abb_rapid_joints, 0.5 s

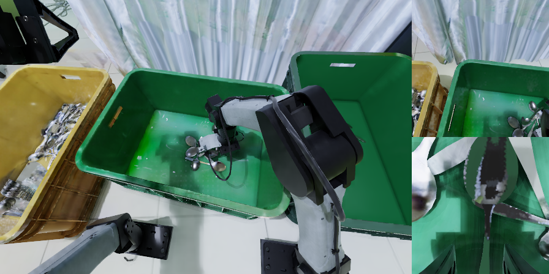R joints 34 129 82 -45 0 -79, 326 -12 47, -1 -1 -100, 92 39 -2, 40. L joints 19 67 102 -69 14 10, 275 283 521, 84 3 -54, 3 -100 0, 98. Camera 56 -3 653, 46 11 -88, 12 -99 -6
T_ROB_R: MoveAbsJ [34.0,128.6,82.3,-44.8,0.1,-79.3], vmax, fine, tool0;
T_ROB_R: g_MoveTo 39.5;
T_ROB_L: MoveAbsJ [19.2,66.7,102.2,-69.3,14.3,9.8], vmax, fine, tool0;
T_ROB_L: g_MoveTo 98.2;

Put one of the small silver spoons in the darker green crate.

T_ROB_R: MoveAbsJ [33.2,131.6,81.2,-39.4,0.1,-79.2], vmax, fine, tool0;
T_ROB_R: g_MoveTo 38.3;
